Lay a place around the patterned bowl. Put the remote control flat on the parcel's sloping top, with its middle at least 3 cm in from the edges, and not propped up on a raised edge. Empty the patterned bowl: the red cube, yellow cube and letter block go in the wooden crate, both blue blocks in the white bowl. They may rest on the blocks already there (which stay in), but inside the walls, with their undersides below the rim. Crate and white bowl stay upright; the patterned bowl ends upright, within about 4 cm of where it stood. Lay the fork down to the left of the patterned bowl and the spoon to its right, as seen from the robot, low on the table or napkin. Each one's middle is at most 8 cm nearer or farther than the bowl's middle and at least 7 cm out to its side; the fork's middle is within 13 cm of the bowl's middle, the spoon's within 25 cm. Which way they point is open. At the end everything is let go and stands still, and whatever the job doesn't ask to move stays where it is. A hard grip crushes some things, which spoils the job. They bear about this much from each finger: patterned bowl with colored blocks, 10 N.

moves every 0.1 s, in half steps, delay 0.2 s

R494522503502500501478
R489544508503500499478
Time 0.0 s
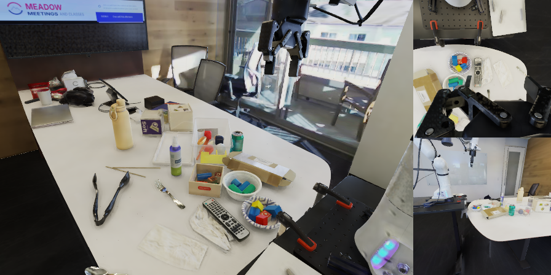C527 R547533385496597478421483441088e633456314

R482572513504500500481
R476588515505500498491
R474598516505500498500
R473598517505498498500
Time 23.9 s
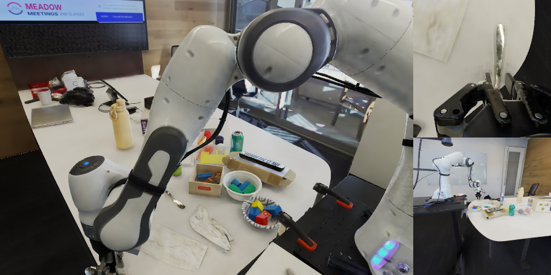C527 R447658351503600500494500400030e531513350

R489518499
R489512499
R490506497
R488502496
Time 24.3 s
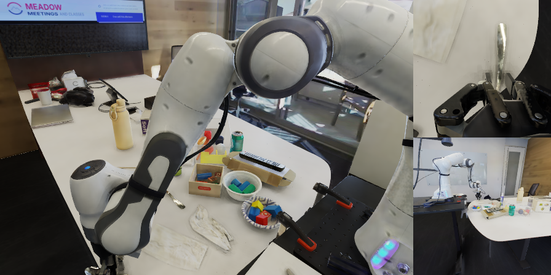C527 R447660351503600500494500400030e530514350

R493502496
R496502498
hold
hold
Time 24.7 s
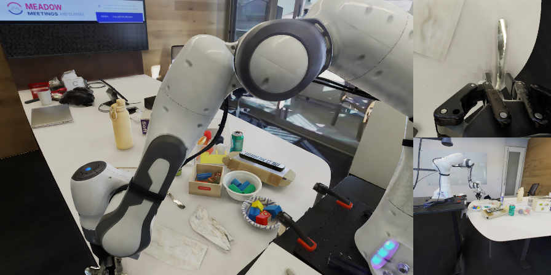C527 R446661351500600500494501400030e530515349

R501500498498500499470
R501500498498500499470
R501500498498500499473
R501500498498498499483
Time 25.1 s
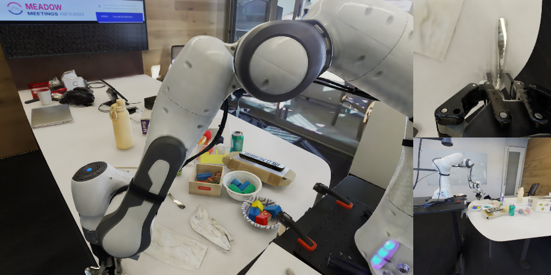C527 R446661351500600500494500400022e530515349

R501500498500498500493
R501500498500498500494
R501500498500498500494
hold
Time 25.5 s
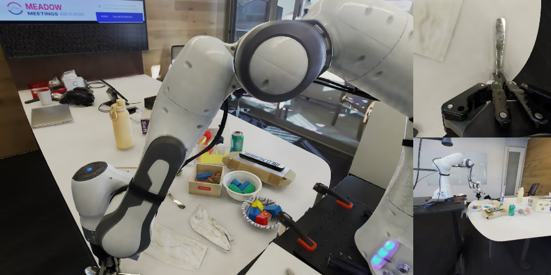C527 R446661351500600500493500400006e530515349

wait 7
R505478503
R511456506500502500494
R531442518500510500494
R555430529500516500494
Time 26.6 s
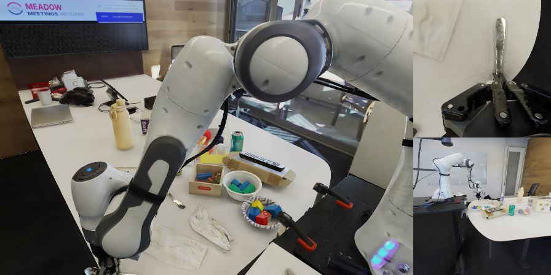C527 R445661351500600500494500400006e530515349

R579430539499518497494
R595434543499520497494
R603438545499520497494
R607442542498520499494
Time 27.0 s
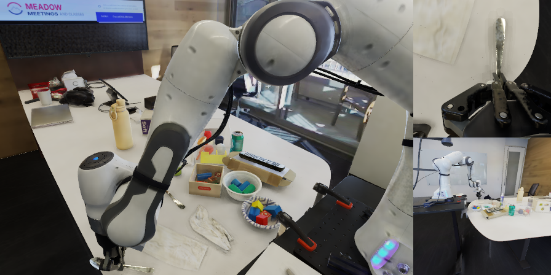C527 R450655355500600500490500401006e532508350

R608446540498518499494
R607446538498518499494
R605448537500520500494
R603448536500520500494
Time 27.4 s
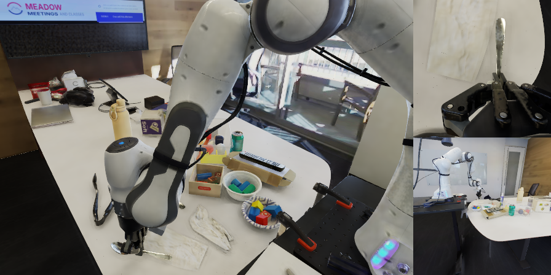C527 R462651363500600500483500402006e536498354

R603448536500522500494
R602448533498522499494
R600450534498522499494
R600450534499522502494
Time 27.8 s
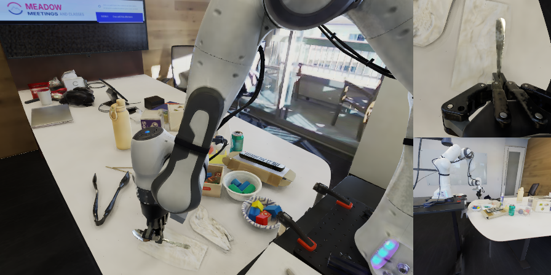C527 R475647370500600501475501403006e541490357

R597452535499520502494
R598452533499520502494
R596452532499520502494
R593452533499520502494
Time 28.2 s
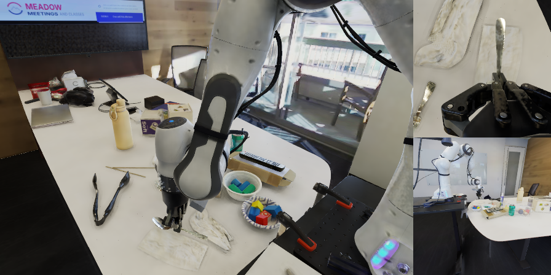C527 R487644377500600501466501406006e546484360

R593452533499520502494
R593454533499520502494
R592454532499518502494
R592456532499518502494
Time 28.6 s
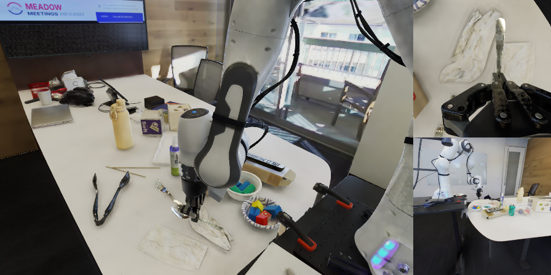C527 R500640384501600501457501409006e552478363

R591456534499518502494
R591456534499516502494
R590458535499516502494
R588458535499516502494
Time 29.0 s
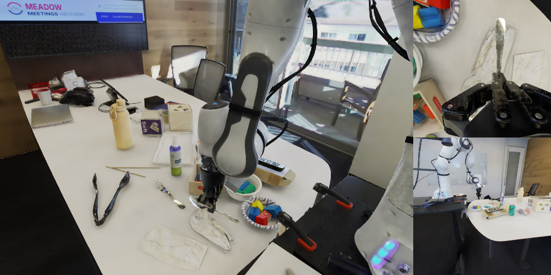C527 R513637391501600501449501414006e558474366

R588460535499516502494
R588460535499516502494
R587460536499514502494
R585460535500514504494
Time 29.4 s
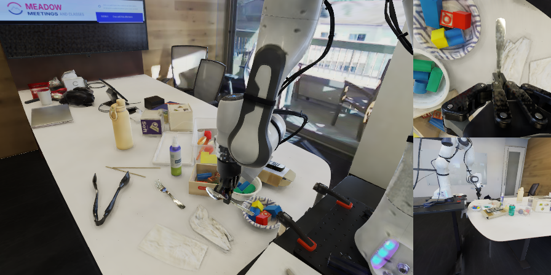C527 R525634398501600500441501419006e565470370

R585462535500514504494
R585462535501516503494
R584464534501516503494
R582464534501516503494
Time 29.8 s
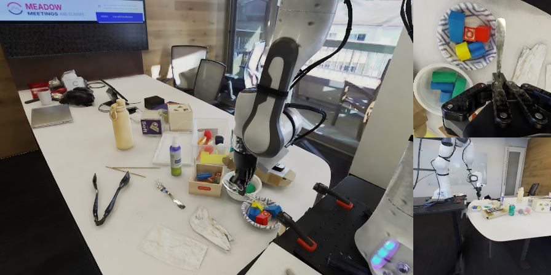C527 R538632405501600500434501425006e573467373

R581464535501516503494
R583466536501516503494
R584470537501516503494
R584474537501518503494
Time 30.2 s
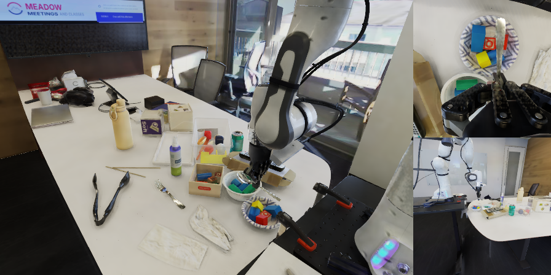C527 R551630412501600500428501431006e580465375

R583488536501520503494
R578500536501522503494
R571520532501518503494
R563540531501514503494
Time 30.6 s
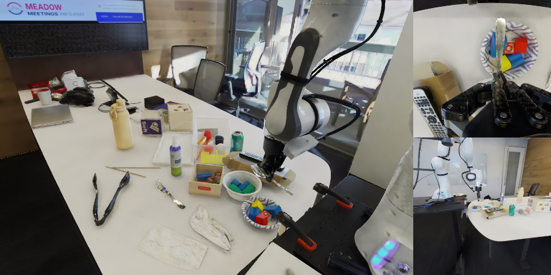C527 R564628419501600500421501439006e586464378

R551564524499508502494
R538582522
R521594520
R510600519
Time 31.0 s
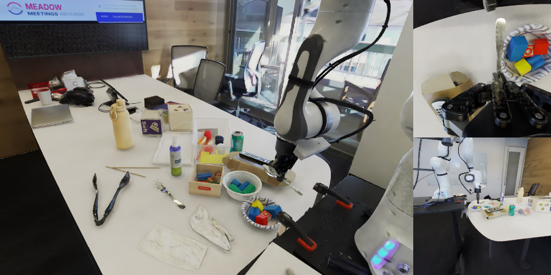C527 R575633423501600500416501446006e590467385

R500578513
R494572511
R490564511
R488558510
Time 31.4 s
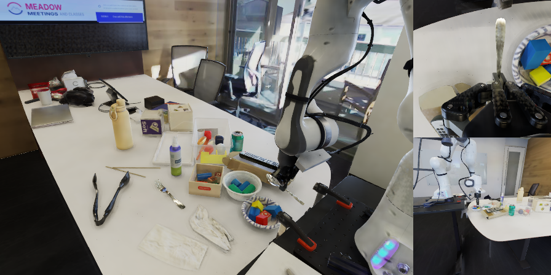C527 R579645425501600500416501446006e588477395

R489548508
R490542506
R488534505
R488530505
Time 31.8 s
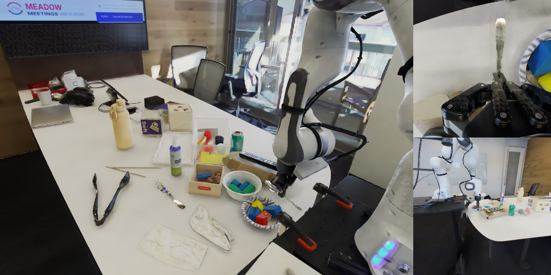C527 R579653425502600500416501446006e586484400

R487526504
R487524504
R487524502
R487522502
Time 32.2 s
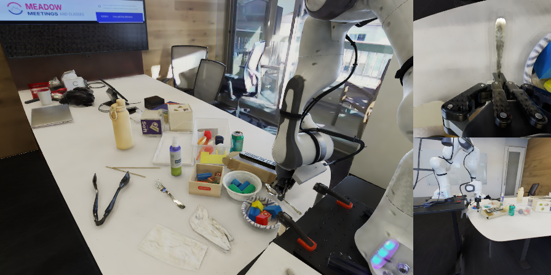C527 R579657425502600500416501446006e585489403

R487516502
R487510502
R487506502
R487502502
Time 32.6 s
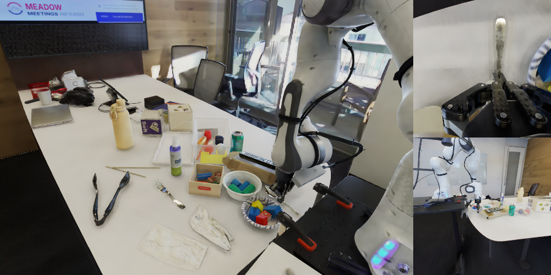C527 R579660426502600500416501446006e585491404

R488502501
R489500499
R495500497
R496500498
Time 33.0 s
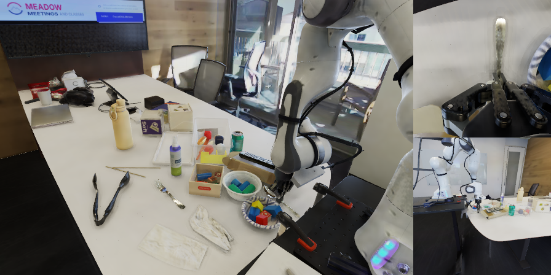C527 R578660426501600500416500446006e585492405

R499500497500498500516
R499500497500500500516
R499500497500500500515
R501500498500500500506
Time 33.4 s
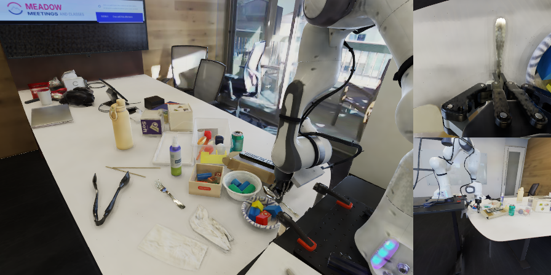C527 R578660426500600500416500445011e586492405

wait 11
R500478500
R500458500
R497432494
R494410486
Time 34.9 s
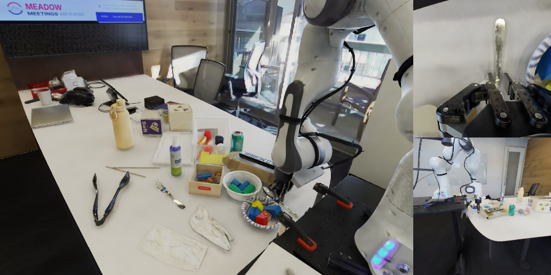C527 R577660426500600500417500445022e586491405

R485402468501496498524
R479402449502492496524
R471412431501490494521
R468424423501490494511
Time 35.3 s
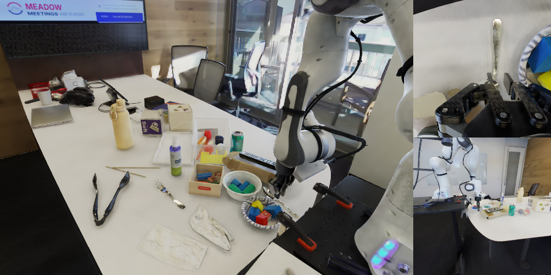C527 R576651425499600502418500443034e586484400

R477444441501494494500
R482454448503496495500
R488462458505498496500
R488466462506498497500
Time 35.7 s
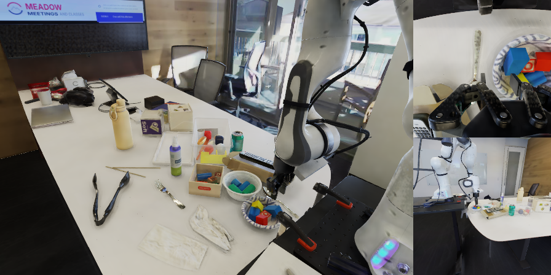C527 R571644415500600502421501438046e582477392

R489470469506500497500
R491472475505500496500
R492472480505500496500
R492474485
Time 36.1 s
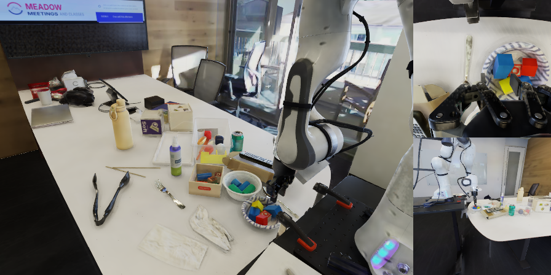C527 R569642409500600504423503436046e579474388

R493474487
R493476487504502497500
R493476487
R494478490
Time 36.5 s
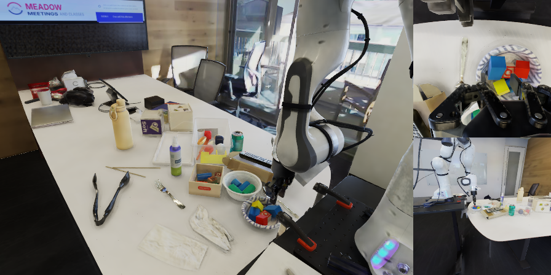C527 R568640406501600504425504434046e576473385

R497478494
R498480499505504498500
R501482503505504498500
R501484503
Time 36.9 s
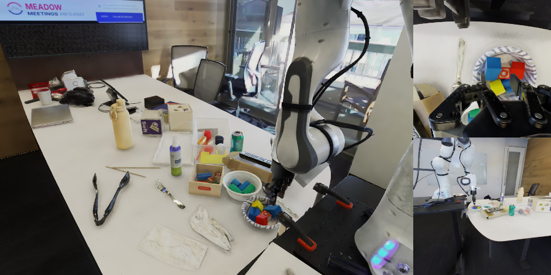C527 R567640405502600505425504434046e575472383

R501484503
R499486502
R500488500
R501492498
